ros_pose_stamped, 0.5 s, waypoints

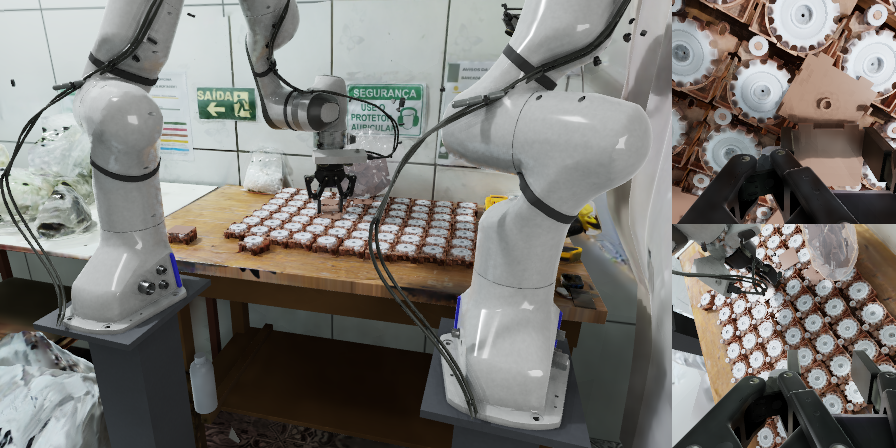R 603 -252 331, -12 70 -70, 81 -34 -48, 45. L 496 118 40, -2 0 -100, -49 87 2, 56. Camera -654 -278 450, 89 29 -35, 31 -95 0
right_pose: {position: {x: 0.6026, y: -0.2524, z: 0.3310}, orientation: {x: -0.810, y: -0.443, z: -0.124, w: 0.365}}
right_gripper: {position: 0.0450}
left_pose: {position: {x: 0.4961, y: 0.1184, z: 0.0403}, orientation: {x: 0.253, y: -0.967, z: -0.005, w: 0.010}}
left_gripper: {position: 0.0565}

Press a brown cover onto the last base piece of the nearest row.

right_pose: {position: {x: 0.6025, y: -0.2524, z: 0.3311}, orientation: {x: -0.810, y: -0.443, z: -0.124, w: 0.365}}
right_gripper: {position: 0.0449}
left_pose: {position: {x: 0.4708, y: 0.0524, z: 0.1004}, orientation: {x: 0.207, y: -0.978, z: -0.004, w: 0.008}}
left_gripper: {position: 0.0167}
